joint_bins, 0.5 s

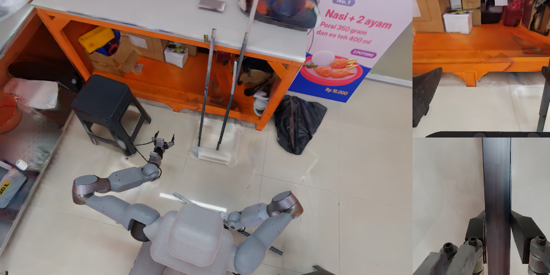R joints 13 62 -123 110 75 -25 25, 187 -163 76, 1 7 -100, 99 -15 0, 24. L joints 39 -12 37 -111 -69 -25 -42, 546 388 401, 97 11 -21, 11 -99 0, 99. Camera 5 -3 1787, 39 9 -91, 33 -94 5

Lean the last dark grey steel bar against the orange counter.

157 111 126 136 131 146 110 0 128 128 128 128 128 128 128 250
